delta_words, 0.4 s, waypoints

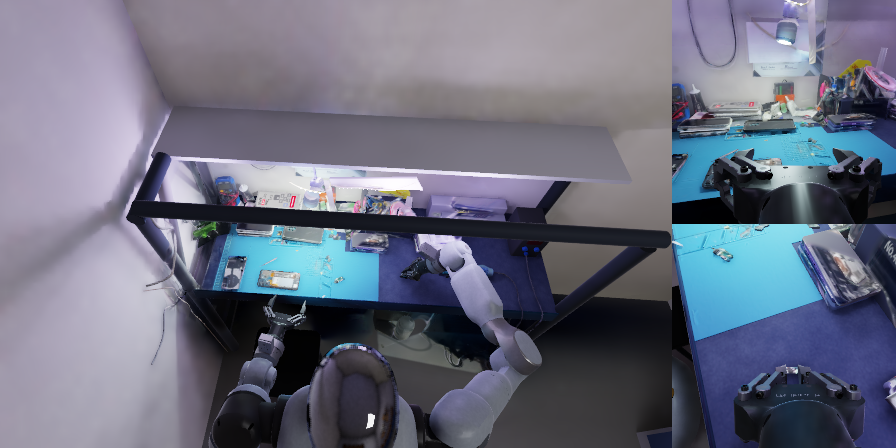R 262 1350 682, -45 87 21, 42 0 91, 15. L -152 1234 536, 23 24 94, 97 0 -24, 102. Camera 1361, 0 83 56, 100 0 0

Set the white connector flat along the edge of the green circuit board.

R left 36 up 21 near 5 cw 7 close 15
